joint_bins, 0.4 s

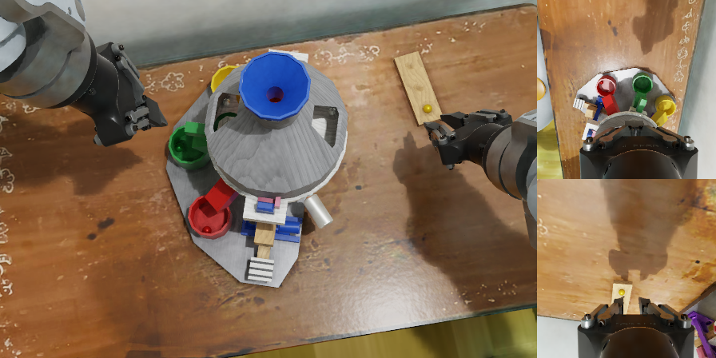R joints 30 37 -95 98 -72 24 -18, 570 -207 62, 48 21 -85, -40 92 0, 22. L joints -52 -50 92 -90 121 -45 -54, 516 118 231, 5 -27 -96, 98 21 -1, 0. Camera 308 -7 864, 23 2 -97, 0 -100 -2

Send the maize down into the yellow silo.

121 131 134 118 126 130 131 55 117 109 152 152 117 147 119 0
